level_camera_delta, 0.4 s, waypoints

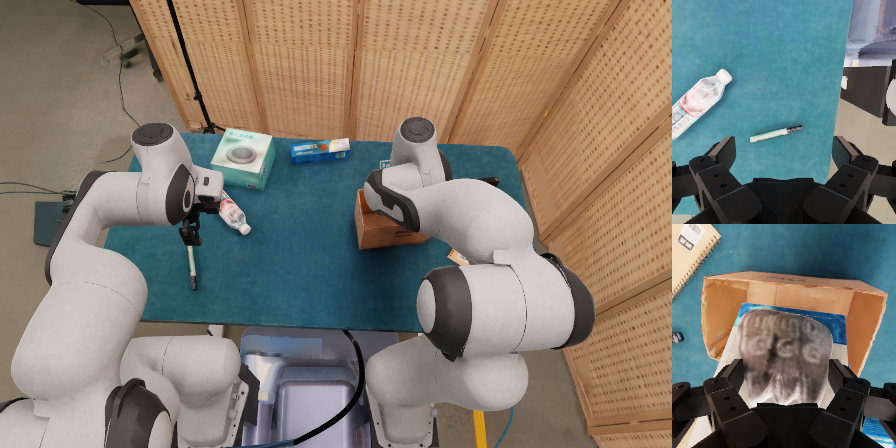R 207 929 643, 8 97 22, -97 13 -20, 74. L -308 863 481, -2 100 0, 3 0 -100, 85. Camera 1174, 2 87 49, 100 -3 0

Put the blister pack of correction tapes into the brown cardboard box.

R499604506495499499460
